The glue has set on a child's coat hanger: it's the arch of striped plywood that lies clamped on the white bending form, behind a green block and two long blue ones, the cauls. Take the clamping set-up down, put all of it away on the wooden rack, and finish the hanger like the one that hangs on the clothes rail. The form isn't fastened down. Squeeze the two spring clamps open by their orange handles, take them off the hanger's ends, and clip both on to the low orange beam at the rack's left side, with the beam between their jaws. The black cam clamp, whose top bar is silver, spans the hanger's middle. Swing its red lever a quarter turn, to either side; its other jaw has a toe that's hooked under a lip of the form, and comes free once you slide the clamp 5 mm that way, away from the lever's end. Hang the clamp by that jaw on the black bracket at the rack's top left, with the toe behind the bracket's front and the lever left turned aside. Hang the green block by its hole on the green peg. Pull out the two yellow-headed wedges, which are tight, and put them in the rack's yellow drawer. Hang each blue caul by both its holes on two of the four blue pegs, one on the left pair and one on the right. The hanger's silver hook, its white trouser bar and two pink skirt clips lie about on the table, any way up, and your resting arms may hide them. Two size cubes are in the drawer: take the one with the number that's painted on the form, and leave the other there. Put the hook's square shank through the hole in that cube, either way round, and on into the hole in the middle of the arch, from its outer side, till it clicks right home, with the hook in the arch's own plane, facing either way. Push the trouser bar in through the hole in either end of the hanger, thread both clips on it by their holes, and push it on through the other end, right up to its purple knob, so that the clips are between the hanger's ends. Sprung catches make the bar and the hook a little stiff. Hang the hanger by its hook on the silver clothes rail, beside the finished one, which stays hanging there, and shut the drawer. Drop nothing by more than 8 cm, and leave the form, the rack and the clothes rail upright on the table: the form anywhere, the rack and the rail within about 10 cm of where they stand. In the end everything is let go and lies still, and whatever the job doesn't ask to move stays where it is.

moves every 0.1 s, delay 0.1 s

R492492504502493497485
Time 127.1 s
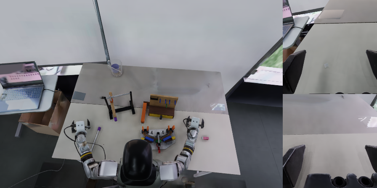C559 R593778371535535587593479470082e554749291 L392772361469530590594523524081e430752281

R484484507505485493485
R478478509506480491492
R476478509507479490500
R476478509506480490500
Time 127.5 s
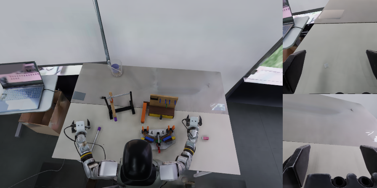C559 R585771374517525595596472490068e555748291 L392772361469530590594523524081e430752281

R477479509506480490500
R476479509506480490500
R476479508507479490500
R475481506506480490500
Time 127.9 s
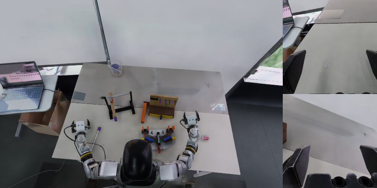C559 R577763378498517599592462509068e557746293 L392772361469530590594523524081e430752281

R475482504506480490500
R473483502505480489500
R472484500505481489500
R470486497505481488500
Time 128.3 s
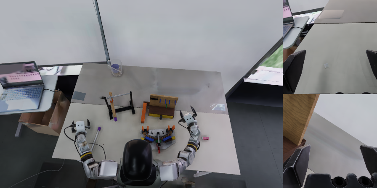C559 R567756379475512596582450527068e558743297 L392772361469530590594523524081e430752281

R468486496506481487500
R467486494506482486500
R466487493505482486500
R465486492505482486500
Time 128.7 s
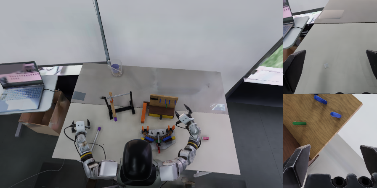C559 R555751378455511589565435541068e558742298 L392772361469530590594523524081e430752281

R466487492505483486500
R466487491506483486500
R468490490506483485500
R469492489505484485500
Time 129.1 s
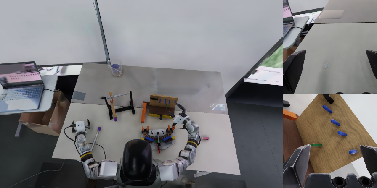C559 R543747375439515578542423548068e559741297 L392772361469530590594523524081e430752281

R470491489506484485500
R472492488506485484500
R474494487505485483500
R475495486506486483500
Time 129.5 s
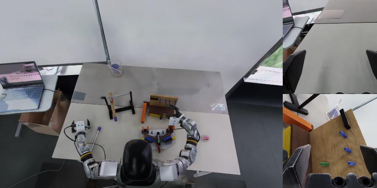C559 R532745370429525565516414549068e560739298 L392772361469530590594523524081e430752281

R475495486506486483500
R477497486506487483500
R478497487506488482500
R480498488506489482500
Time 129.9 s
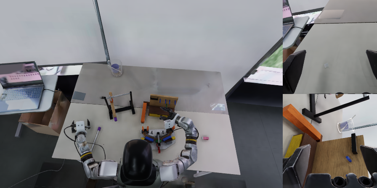C559 R521745364424539553484411543068e561737298 L392772361469530590594523524081e430752281

R482498488505489482500
R484499488505489482500
R485500488505490481500
R487501489506491481500
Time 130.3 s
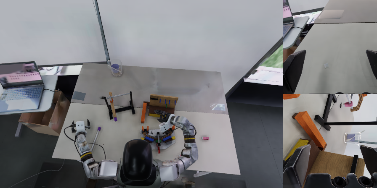C559 R515746359427552545460415534068e562735300 L392772361469530590594523524081e430752281

R488501490506492481500
R490502491506492481500
R492502491506493480500
R493503492506494480500
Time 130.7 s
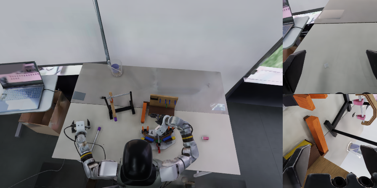C559 R511747354438568540434428520068e562733302 L392772361469530590594523524081e430752281

R493503492506494480500
R492503493506495480500
R492502494506496479500
R490501495506496479500
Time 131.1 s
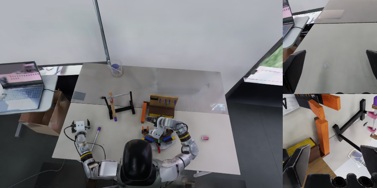C559 R508749351452578540417445510068e560730305 L392772361469530590594523524081e430752281

R490502496506497479500e493483517
R490502497505498479500e491481518
R490503496505499479500
R489503497504499481500
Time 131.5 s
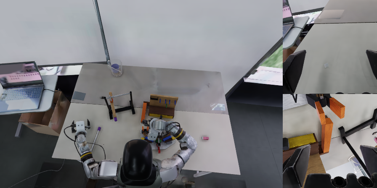C559 R504749348472586543405469500068e557725312 L392772361469530590594523524081e430752281

R491502499504500483500
R494500501504501486500e486482514
R497500502503502492500e494482508
R497500502502502493500
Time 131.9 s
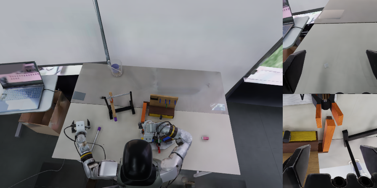C559 R501750347487587547401488496068e551720317 L392772361469530590594523524081e430752281

R494500501502502492500
R492498502504501490500
R494499502504502491500
R496501501501502495500
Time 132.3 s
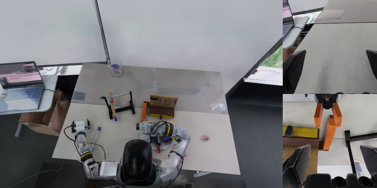C559 R499750346497587550400500494068e548715320 L392772361469530590594523524081e430752281

R498500502
R499498503
R498496504
R497495504501502502500
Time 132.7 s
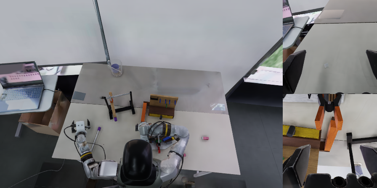C559 R499751346499587550400502494068e547713321 L392772361469530590594523524081e430752281

R498495504
R499497503
R499498501
hold
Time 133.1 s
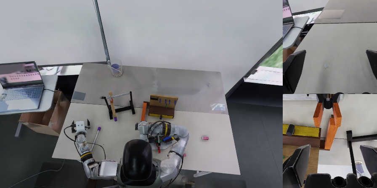C559 R499750347499586550400501496068e546713321 L392772361469530590594523524081e430752281

hold
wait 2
R504511498500500501500
R508520496499499502500
R508519496
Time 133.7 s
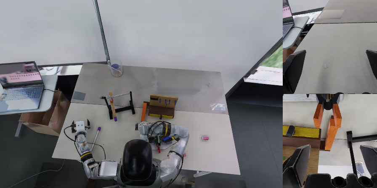C559 R500753346498587549400500497068e547713320 L392772361469530590594523524081e430752281

R505517498e506496497
R502517498e502493499
R503518498
R502514498
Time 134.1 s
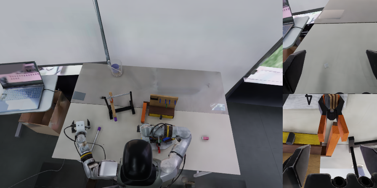C559 R501759345497587549400499496068e550714319 L392772361469530590594523524081e430752281

R502510499
R501510498e499495501
R501511498e498494501
R501511498
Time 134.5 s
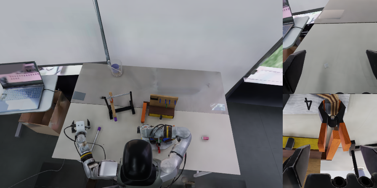C559 R501761345497587550400499495068e549714319 L392772361469530590594523524081e430752281

R502512498
R501510499
R501508499
R501505500e499497501
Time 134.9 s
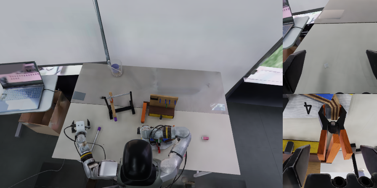C559 R501764345497587550400499496068e549713320 L392772361469530590594523524081e430752281

R501503499e499496501
R501502499
R501503498
R501502499
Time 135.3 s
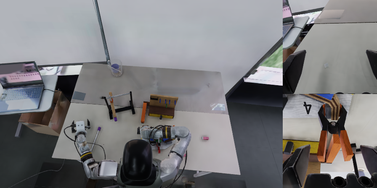C559 R501764345497586550400499496068e549713320 L392772361469530590594523524081e430752281

R501502499
hold
hold
hold
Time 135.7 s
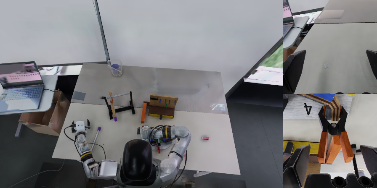C559 R501765345497587550400500496068e549713320 L392772361469530590594523524081e430752281

hold
R500500500500500500460
R500500500500500500460
R500500500500500500460
R500500500500500500466
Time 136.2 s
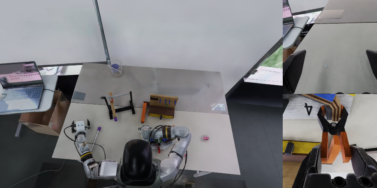C559 R501765345498587550400500496031e549713320 L392772361469530590594523524081e430752281

R500500499500500500471
R500500499500500500471
R500500500500500500471
R500488500
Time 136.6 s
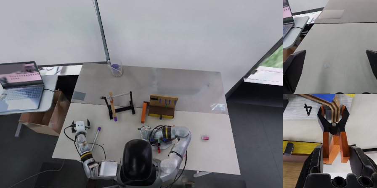C559 R501765345497587550400499495031e549712320 L392772361469530590594523524081e430752281

R500476501
R497474514500503500490
R494480527500506500490
R495486533500508500490
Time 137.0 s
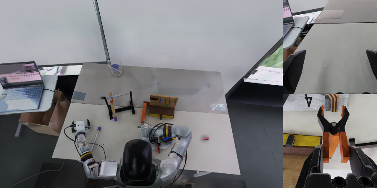C559 R500757350500587550400500499031e546708321 L392772361469530590594523524081e430752281

R495489537500508500490e481486506
R495492540500508500490e478488506
R497495541500508499490
R500497531500507500490
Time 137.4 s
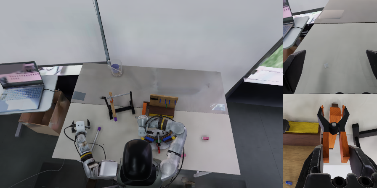C559 R498756362504587550400501507031e540705323 L392772361469530590594523524081e430752281

R502495528501505500490
R502495525501503500490
R501495524
R502495521
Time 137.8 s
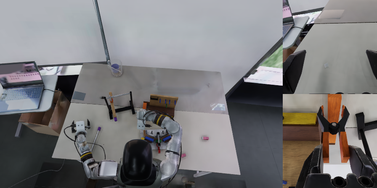C559 R498756371506587549401501511031e534705324 L392772361469530590594523524081e430752281

R502495517
R502495515
R502495513502502500490
R502494512
